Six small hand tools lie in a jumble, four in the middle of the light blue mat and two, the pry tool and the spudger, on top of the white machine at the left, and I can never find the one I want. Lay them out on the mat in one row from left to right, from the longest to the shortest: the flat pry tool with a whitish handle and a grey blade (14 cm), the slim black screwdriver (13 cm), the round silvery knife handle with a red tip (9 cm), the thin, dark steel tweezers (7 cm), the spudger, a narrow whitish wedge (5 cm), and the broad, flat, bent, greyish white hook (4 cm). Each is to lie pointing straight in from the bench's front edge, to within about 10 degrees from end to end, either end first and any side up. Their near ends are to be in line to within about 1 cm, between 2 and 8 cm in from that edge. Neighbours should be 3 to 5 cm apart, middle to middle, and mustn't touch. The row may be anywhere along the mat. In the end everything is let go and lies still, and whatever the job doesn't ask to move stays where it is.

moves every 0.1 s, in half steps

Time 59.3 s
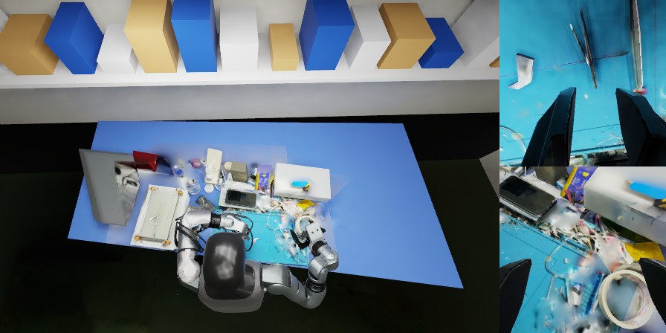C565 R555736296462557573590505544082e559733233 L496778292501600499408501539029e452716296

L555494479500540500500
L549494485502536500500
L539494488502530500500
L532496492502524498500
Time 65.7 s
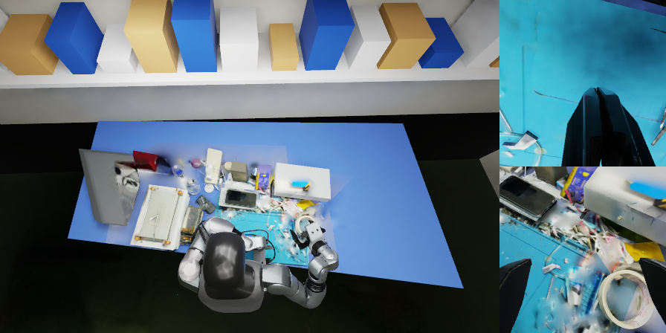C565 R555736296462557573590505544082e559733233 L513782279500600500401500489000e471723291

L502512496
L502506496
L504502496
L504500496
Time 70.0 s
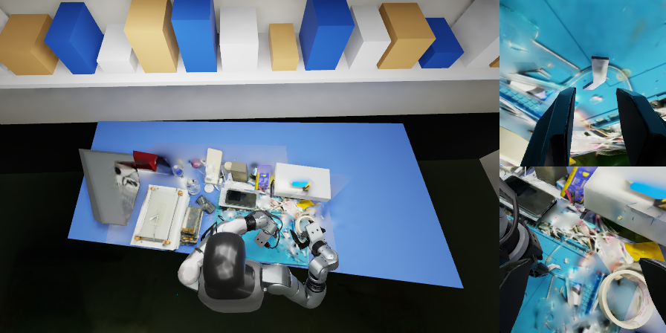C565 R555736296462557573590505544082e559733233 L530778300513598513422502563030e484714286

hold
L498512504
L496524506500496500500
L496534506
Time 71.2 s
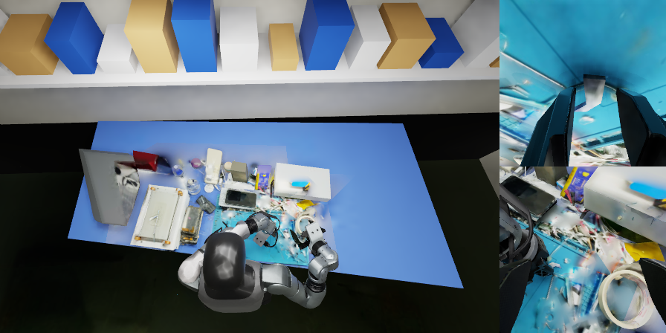C565 R555736296462557573590505544082e559733233 L529786303512598515421501561030e488720281

L500506492498502500470
L500506492498502502483
L499506490496502502484e504506494
L498506494498500502484
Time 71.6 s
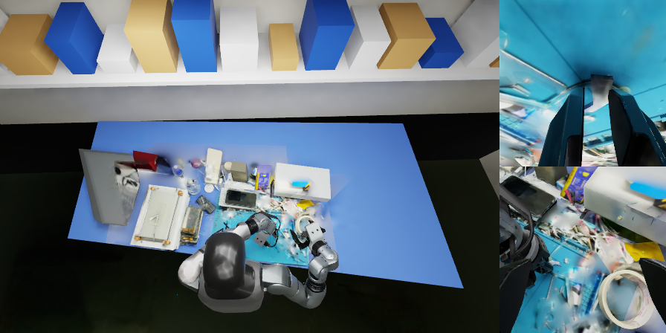C565 R555736296462557573590505544082e559733233 L529786303513598515420501561017e488720280

L498494492
L498482494
L501470490
L510462491
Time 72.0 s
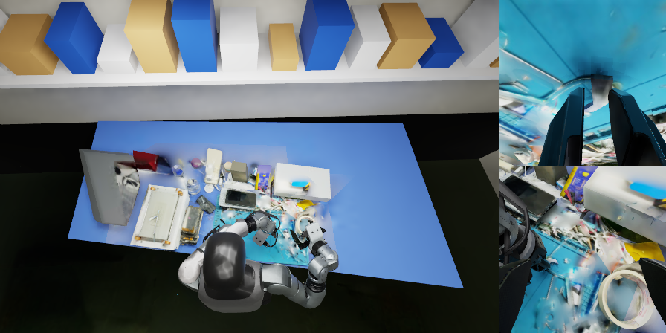C565 R555736296462557573590505544082e559733233 L528783303511598515421499562017e485717284

L505464484496494496490
L499466480496486498490
L490476468494474498490
L490484454492466498490
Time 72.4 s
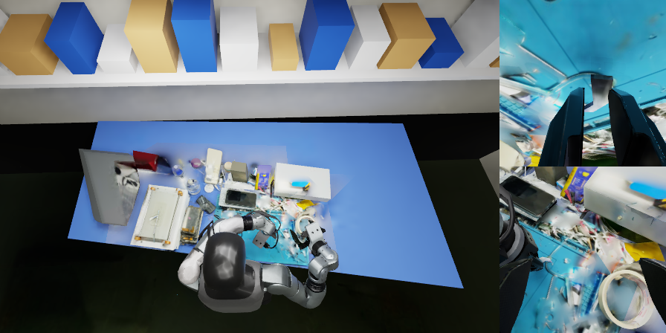C565 R555736296462557573590505544082e559733233 L526779300509598515416499554017e481714289

L483490449492460498490
L481492447490458501490
L481492449492456500490
L481492451492456498490
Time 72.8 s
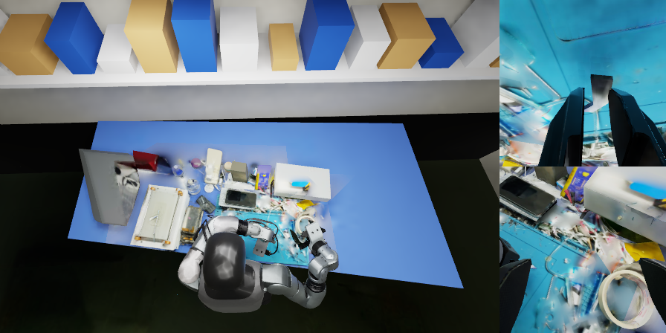C565 R555736296462557573590505544082e559733233 L521778292504599513405499532017e476716291

L479494451492456498490e482522503
L480492453492456498490
L482492455492456496490
L482490461496460496490
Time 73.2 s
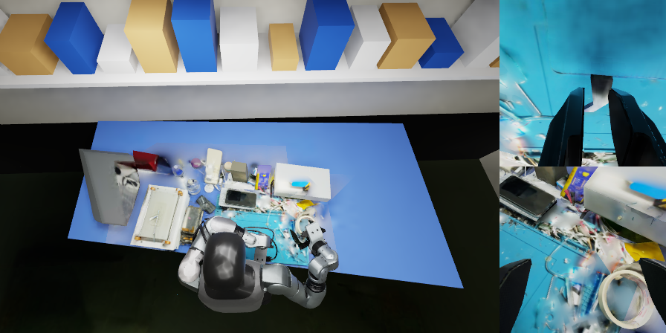C565 R555736296462557573590505544082e559733233 L516779284500600509400499507017e473720292

L489492475498472496490
L495500480498478496490
L495508484498482496490e506498498
L495510484498482496490e508496498
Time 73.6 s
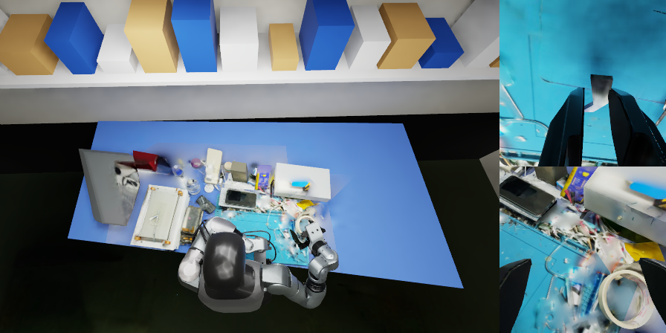C565 R555736296462557573590505544082e559733233 L514779281499600508400500494017e472722291

L495508484498486498490
L499504484496490498490
L503506490
L506510492
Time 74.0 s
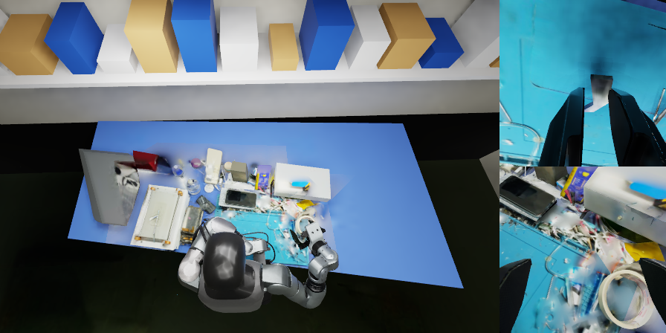C565 R555736296462557573590505544082e559733233 L512781279498600507401499487017e473722291

L506514494
L508512496
L508506496
L508500496
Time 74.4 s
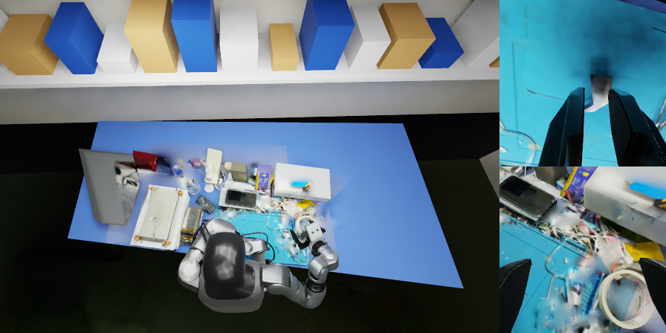C565 R555736296462557573590505544082e559733233 L512783279498600507401499486017e473723291

L508498494
L510498493
L510496493
L508496496
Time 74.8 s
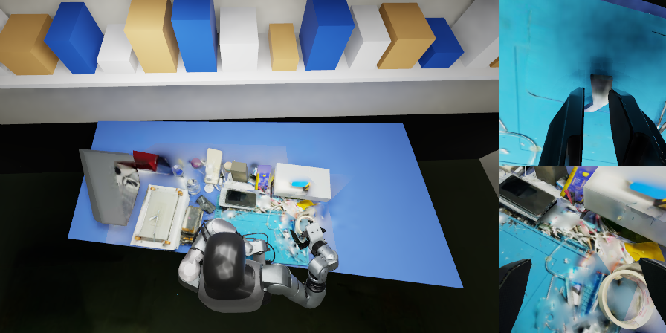C565 R555736296462557573590505544082e559733233 L512783279498600507401499487017e473723290

L506496500
L504498500
hold
hold
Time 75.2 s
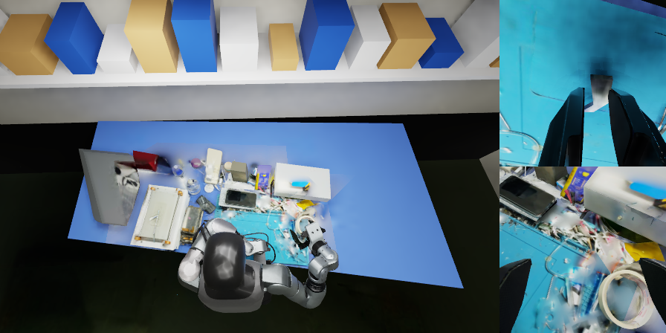C565 R555736296462557573590505544082e559733233 L513783279499600506401500487017e473723290

hold
L502502500500504500490
L504504502500506500490
L506506502500506500490
L504506502502506500490
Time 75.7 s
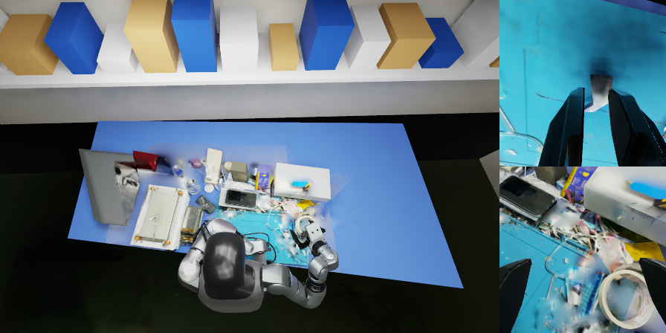C565 R555736296462557573590505544082e559733233 L514783279500600506401500489017e473723290

L502508502
L498510502
L498510502
L498510502
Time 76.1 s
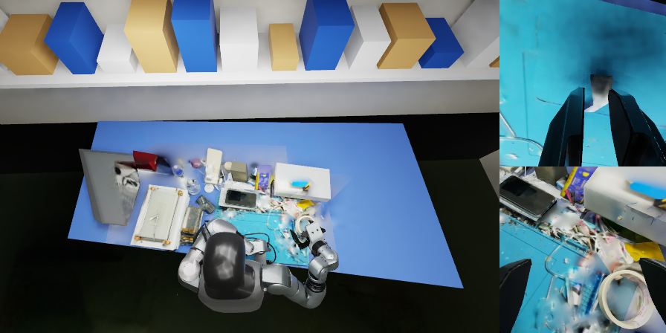C565 R555736296462557573590505544082e559733233 L514784279500600506400500490017e474724290

L498508502
L498508502
L498504500500500502514
L498504500500500502509
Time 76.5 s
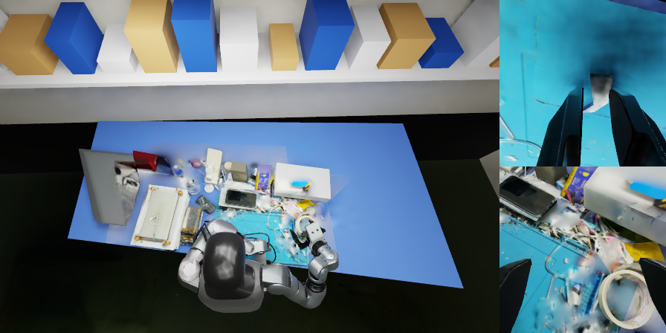C565 R555736296462557573590505544082e559733233 L514785279500600507400500490018e474724290

L498504500500500502507
hold
hold
hold
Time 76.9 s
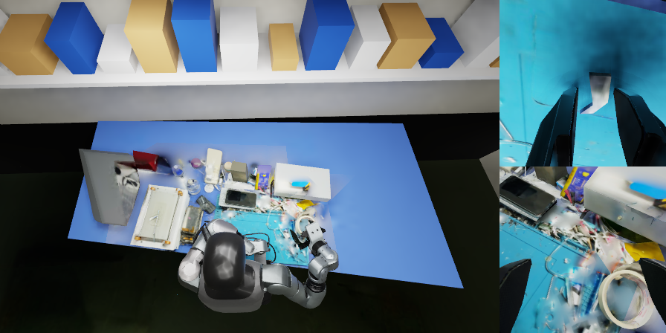C565 R555736296462557573590505544082e559733233 L514785279499600507400500491026e474724290

L500488500
L500476500
L502464500
L500462502
L500474502
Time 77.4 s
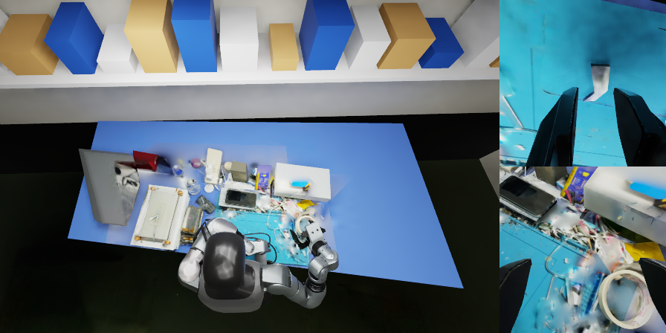C565 R555736296462557573590505544082e559733233 L515781279500600507400500492026e474722290

L500486500
L500494502
L500496502
L500496502
L500496502
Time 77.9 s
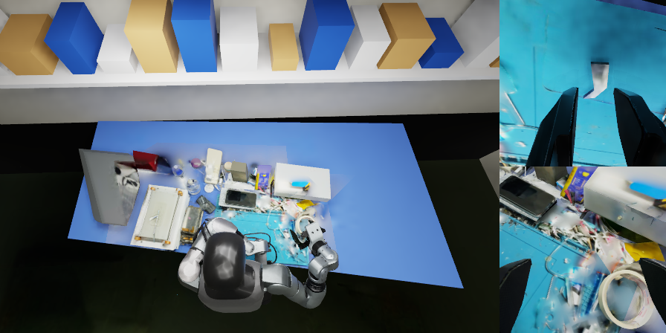C565 R555736296462557573590505544082e559733233 L515780279500600507400500492026e474721291

L500496502
hold
hold
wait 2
L484488505498492500492
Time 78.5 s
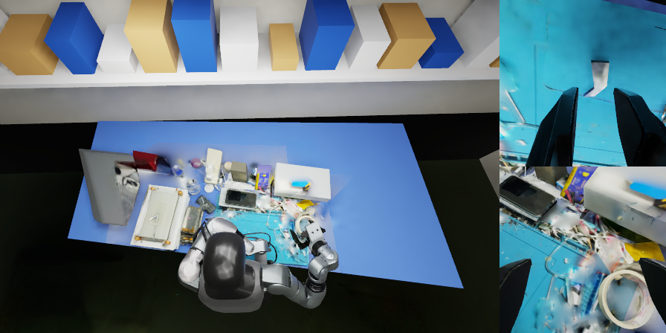C565 R555736296462557573590505544082e559733233 L515779279500600507400500491026e474721291

L468476508498484498492
L446468511496472498495
L434466507494466498500
L450476505494474498500
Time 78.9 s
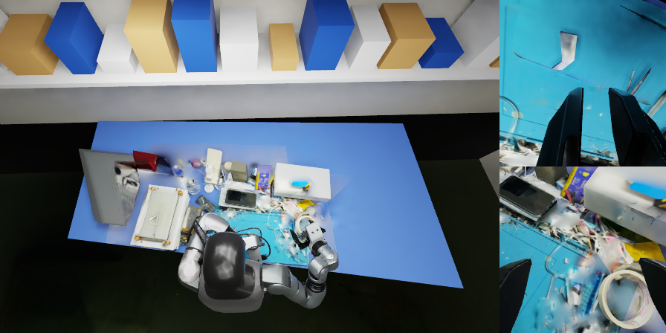C565 R555736296462557573590505544082e559733233 L505774282499600504403500474018e465719294

L450476503494472496500
L442476505494468496500e447480513
L448480507494472498500e454478510
L448480503494474498500
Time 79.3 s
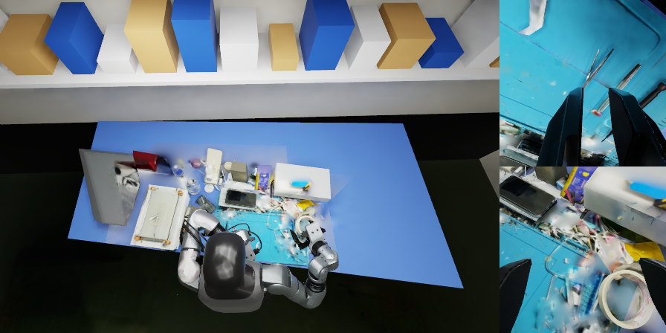C565 R555736296462557573590505544082e559733233 L495770283499600501409500458018e456716296

L442478505494470496500
L448480509496472496500
L450480505494474496500
L442476507494470496500
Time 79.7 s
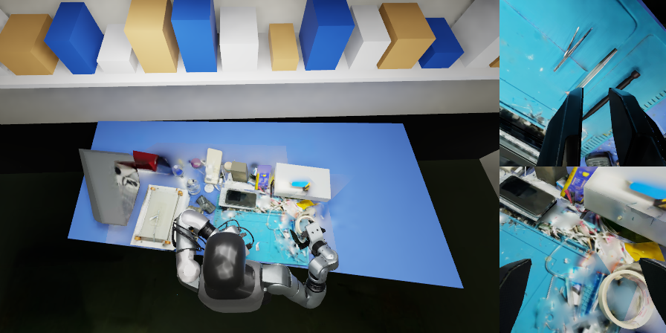C565 R555736296462557573590505544082e559733233 L487767285501600499417500445018e448714296

L448482509496472496500
L450480505496474494500
L444478505494470494500
L450480507496474496500e436478471
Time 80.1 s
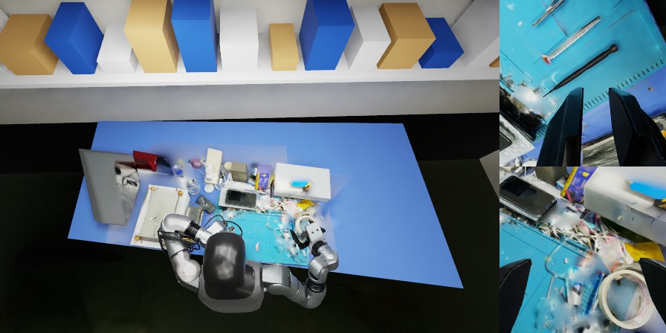C565 R555736296462557573590505544082e559733233 L475763288504600497432501426018e432712291

L452478505496476496500e440474463
L444478507494472494500
L450482509496474496500
L454482504496476494500
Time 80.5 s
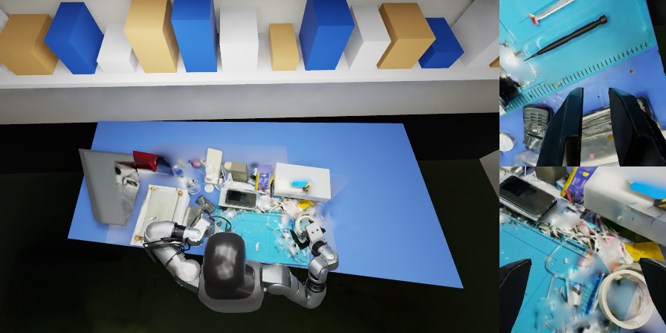C565 R555736296462557573590505544082e559733233 L466759290507600496445500416018e422708284

L446478507496472492500
L448482509496474494500
L454478510496476494500
L448476511496472492500
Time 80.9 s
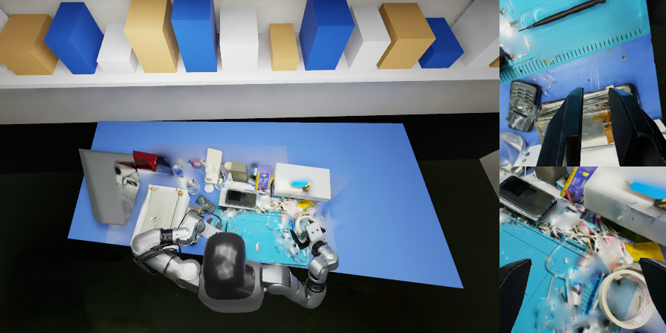C565 R555736296462557573590505544082e559733233 L456755291511599496460501408018e414704272

L448482509496472494500
L450482509498472492500
L444480511498470492500
L448482511498472494500
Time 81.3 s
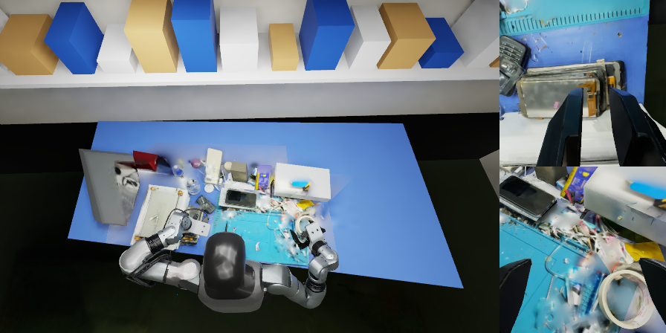C565 R555736296462557573590505544082e559733233 L446751293514599497478501402018e410699260

L451484513498472492500
L441488513498466492500
L446492509498470494500
L444498509498470492500
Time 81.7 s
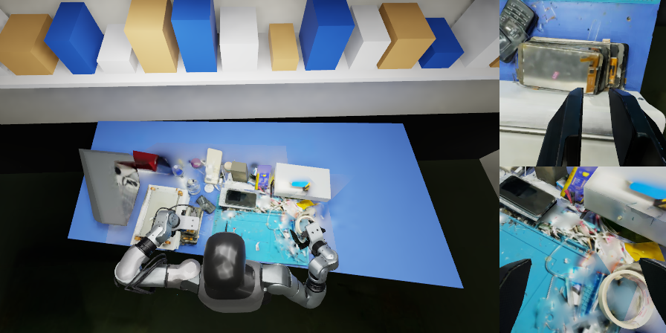C565 R555736296462557573590505544082e559733233 L437748295518598500495501400018e410695253

L435502511498464492500
L444502509498470494500
L442504509498468494500
L432506510498464492500
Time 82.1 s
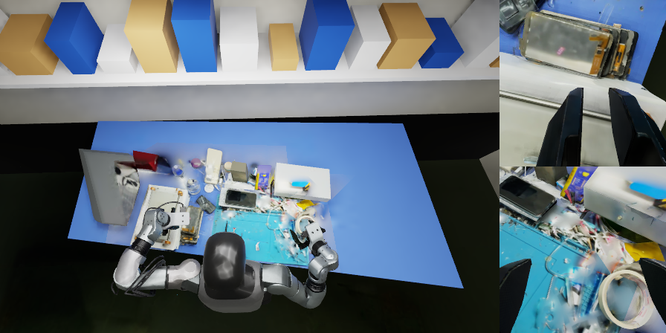C565 R555736296462557573590505544082e559733233 L430748297521598503509501400018e411694251

L413506513498452492500
L411504515500452492500
L413504513502452492500
L422504510502458494500
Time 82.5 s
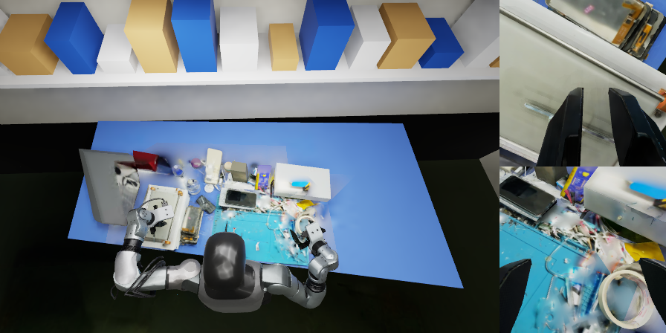C565 R555736296462557573590505544082e559733233 L414748300524596511537501407018e411694250

L436504507500466494500
L448504505500472496500
L456504502500476496500
L462504500498480498500
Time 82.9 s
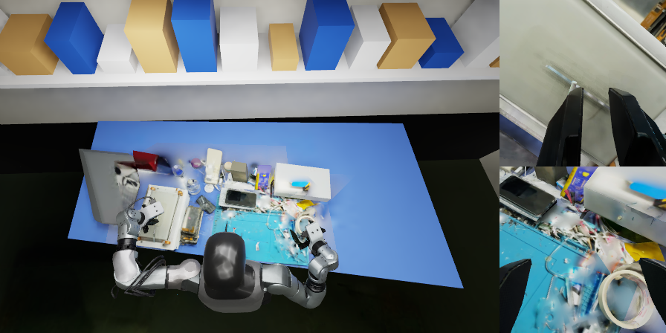C565 R555736296462557573590505544082e559733233 L407748302525596516550502413018e411695251

L470506500498484498500
L472506497498486498500
L476504497498488498500
L478504497500488498500
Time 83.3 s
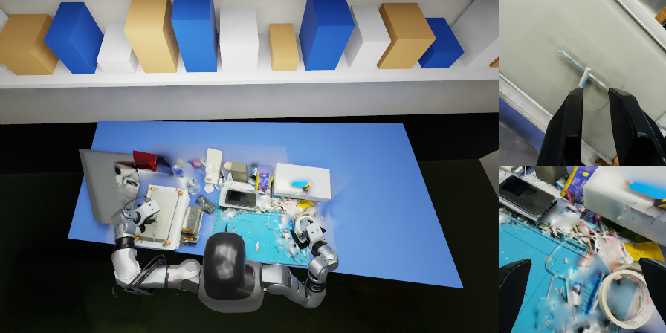C565 R555736296462557573590505544082e559733233 L403748303525595518556501417018e410695252

L478504497500488498500
L478504497500488498500
L482504497498492500500
L490506495
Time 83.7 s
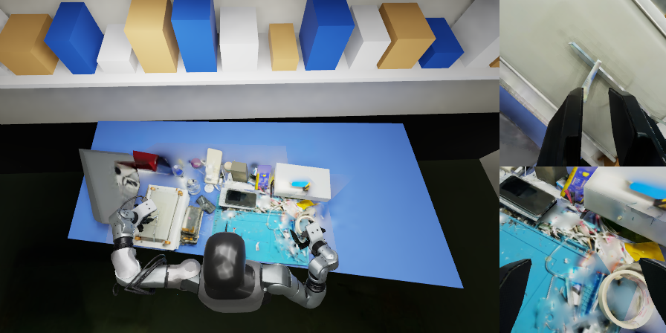C565 R555736296462557573590505544082e559733233 L401748304525595520560501420018e410696253

L492504494
L492504492
L492504492
L492504494
L492502494
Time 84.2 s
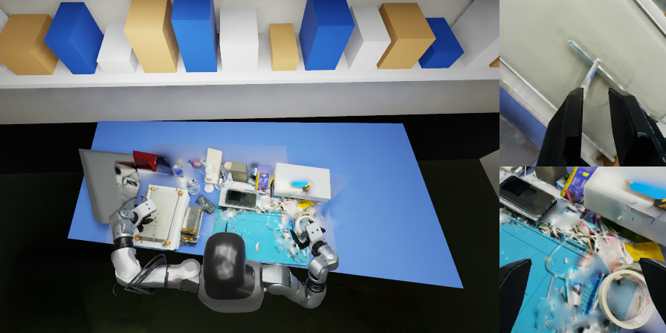C565 R555736296462557573590505544082e559733233 L400748303525595520560501420018e410696253

L494502496
L498502496
hold
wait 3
L500502502500508500500
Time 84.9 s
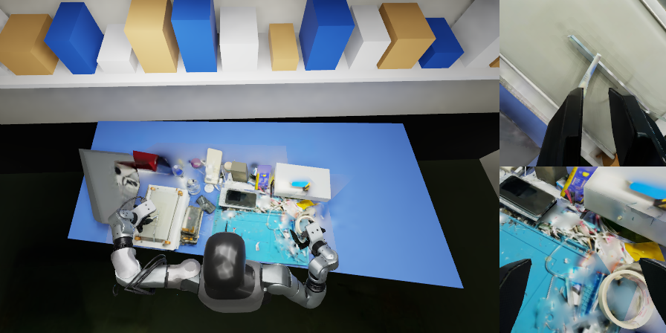C565 R555736296462557573590505544082e559733233 L400749303525595519561500421018e410696253

L500504504500516500500
L496506506500526500500
L498508506500532500500
L496506506500534500500
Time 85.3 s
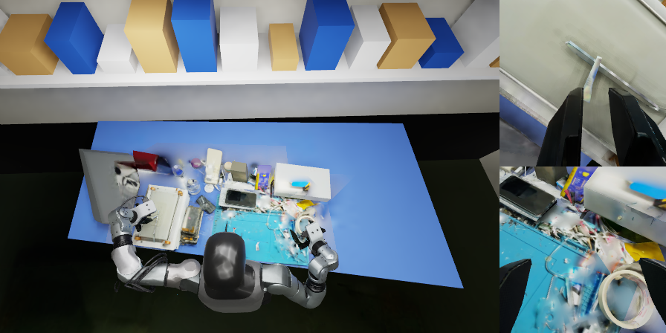C565 R555736296462557573590505544082e559733233 L400749304528595516548500412018e410698256

L496506504500532500500
L498506504500528500500
L498504504500524502500
L498512504500520502500
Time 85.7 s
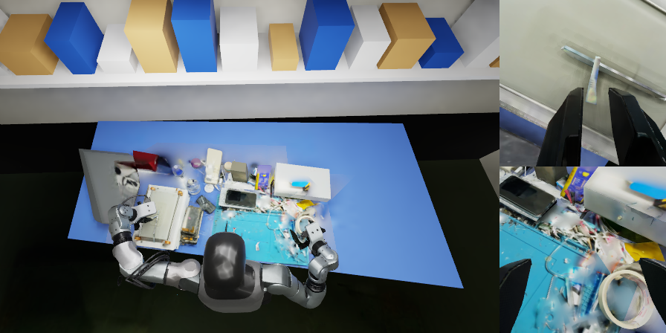C565 R555736296462557573590505544082e559733233 L399750304529595511533501406018e410700259

L500520504500516500500
L500526502500510500500
L500528502
L500520502
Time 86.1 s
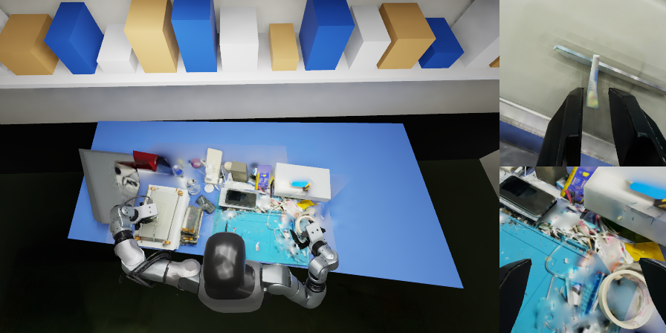C565 R555736296462557573590505544082e559733233 L399755304529595508528500404018e410702261

L502514504
L502508502
L504506504
L504504504502500498482
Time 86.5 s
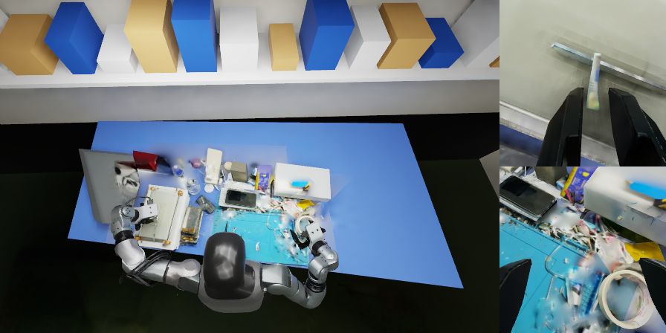C565 R555736296462557573590505544082e559733233 L399756304529595508528500404013e410703261

L504502504502500498482
L504502504500500498492
L504502504500500498492
L504502502500500498492
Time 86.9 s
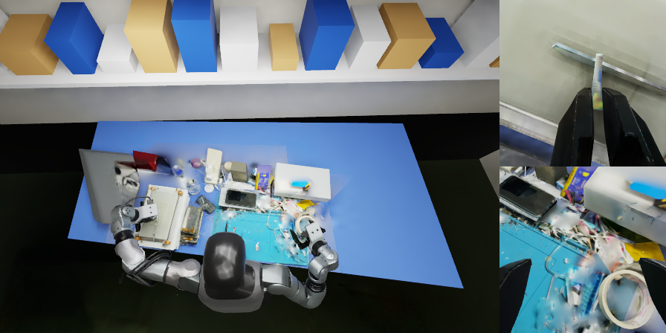C565 R555736296462557573590505544082e559733233 L399756304529595508528500404008e410703261

L504490502
L504480502
L502468502
L496458500
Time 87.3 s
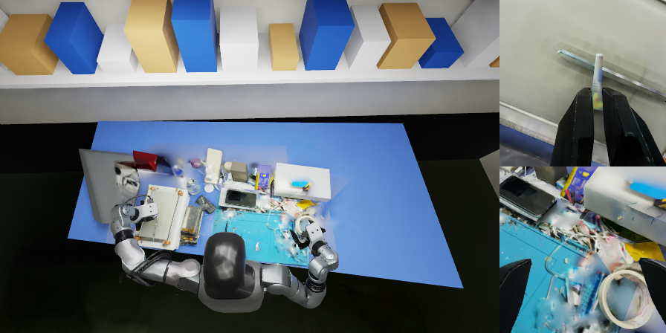C565 R555736296462557573590505544082e559733233 L400754305531595509528500404008e410703261

L494468500
L494484496
L496494496
L496494498
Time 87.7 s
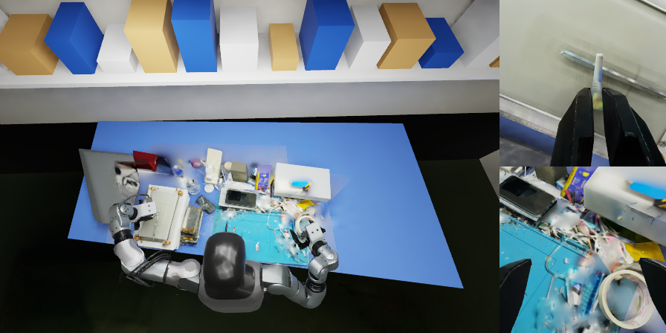C565 R555736296462557573590505544082e559733233 L400751305531595509528500404008e410702261

L496494498
L494494498
L496496500
L498496500
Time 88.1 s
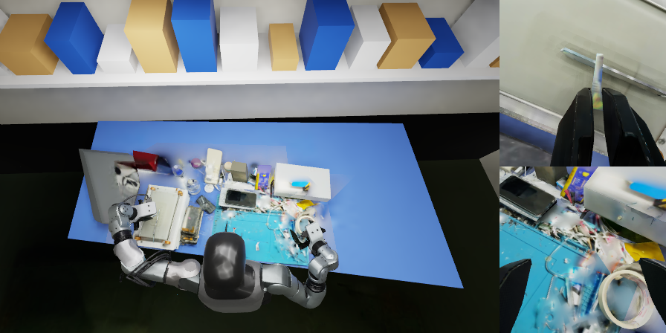C565 R555736296462557573590505544082e559733233 L400750305530595509528500404008e410701261

hold
hold
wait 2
L516496497500508502492
L532490494500518504492
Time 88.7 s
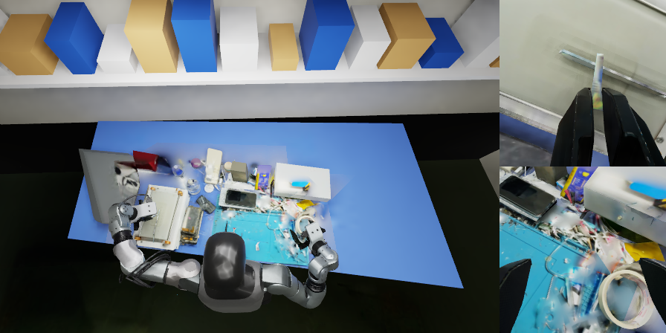C565 R555736296462557573590505544082e559733233 L401749304530595508526500403008e410700260

L556492489498530506492
L573498488498540508492
L585502486499544510492
L587502485499546510492
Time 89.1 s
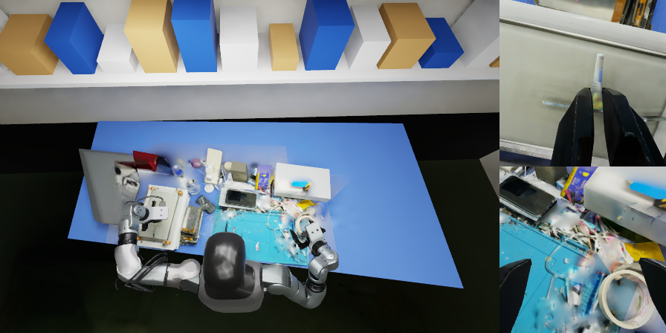C565 R555736296462557573590505544082e559733233 L412748302526597501504500400008e410697256

L587502485501546510492
L587502485501546512492
L585502484503546512492
L585502484503546512492
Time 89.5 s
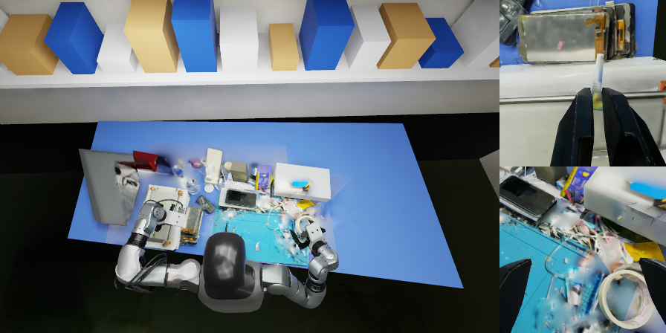C565 R555736296462557573590505544082e559733233 L425748299520598496480500402008e410696254

L558502491502532506492
L560504491502532506492
L565506489502536508492
L556504491502530506492
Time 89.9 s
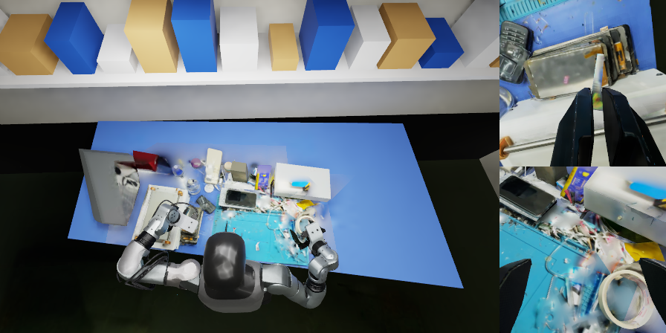C565 R555736296462557573590505544082e559733233 L438749297514599494458501409008e410698258

L554512489504528506492
L561520489504532508492
L556518489504530506492
L554522491504530506492
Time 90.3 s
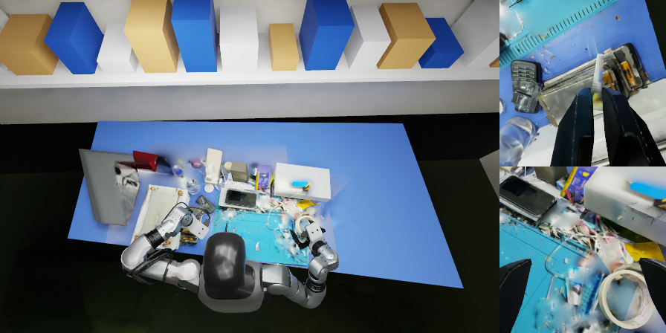C565 R555736296462557573590505544082e559733233 L447751295509599494443500418008e411700264

L558528489506532506492
L554526489504530506492
L552526489506528506492e521534553
L559528489506532508492
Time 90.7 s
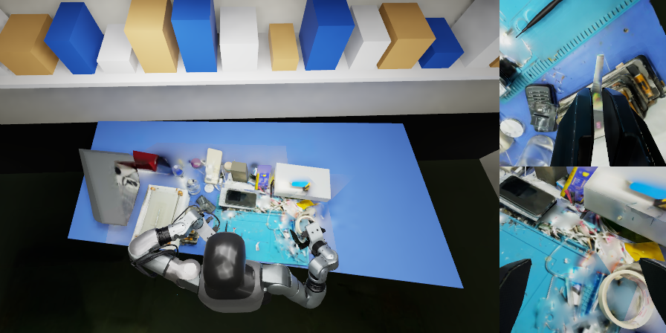C565 R555736296462557573590505544082e559733233 L457756294506600496429501429008e414705272

L554526489504528506492
L552526489506528506492
L555530487508532506492
L553524487506530504492e549504556
